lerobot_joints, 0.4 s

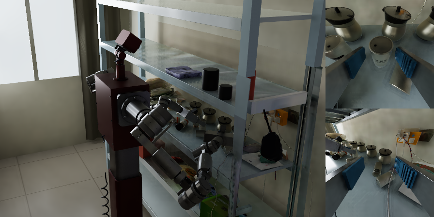R joints 129 -54 30 105 15 -21 -144, 468 -148 135, 69 69 -20, 71 -71 -1, 56. L joints -106 -99 147 -106 36 89 -48, 514 170 68, 81 0 -59, 0 -100 -1, 56. Torso joints 166. Base. Camera -499 -1500 863, 39 85 -34, 91 -42 0
{"right_j1.pos": 128.7, "right_j2.pos": -54.5, "right_j3.pos": 29.8, "right_j4.pos": 105.3, "right_j5.pos": 15.3, "right_j6.pos": -20.6, "right_j7.pos": -143.8, "right_grip.pos": 75, "left_j1.pos": -105.6, "left_j2.pos": -99.2, "left_j3.pos": 146.9, "left_j4.pos": -105.6, "left_j5.pos": 36.1, "left_j6.pos": 88.9, "left_j7.pos": -48.5, "left_grip.pos": 76, "t1.pos": 166.0, "forward.pos": 0.0, "left.pos": 0.0, "turn_left.pos": 0.0}

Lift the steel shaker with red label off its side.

{"right_j1.pos": 128.7, "right_j2.pos": -54.5, "right_j3.pos": 29.8, "right_j4.pos": 105.3, "right_j5.pos": 15.3, "right_j6.pos": -20.6, "right_j7.pos": -143.8, "right_grip.pos": 76, "left_j1.pos": -100.3, "left_j2.pos": -93.2, "left_j3.pos": 154.2, "left_j4.pos": -119.2, "left_j5.pos": 38.9, "left_j6.pos": 87.3, "left_j7.pos": -45.8, "left_grip.pos": 74, "t1.pos": 166.0, "forward.pos": 0.0, "left.pos": 0.0, "turn_left.pos": 0.0}
